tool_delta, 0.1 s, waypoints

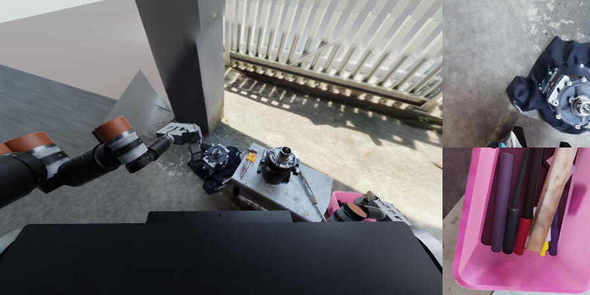R 697 791 179, -26 95 -15, -85 -15 50, 114, tips -102 -42 147, -145 -175 140, -118 -195 137, -89 -212 135. L -121 547 390, 4 95 -32, -32 31 89, 110, tips -103 46 145, -138 176 141, -109 192 140, -76 202 139. Base. Camera 947, 0 79 61, 100 0 0

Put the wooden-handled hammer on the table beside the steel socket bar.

R502499501501499500502t500501500i501501500m501501500r500500500 L500500500500500500502t500501500i500500500m500499500 B500500498
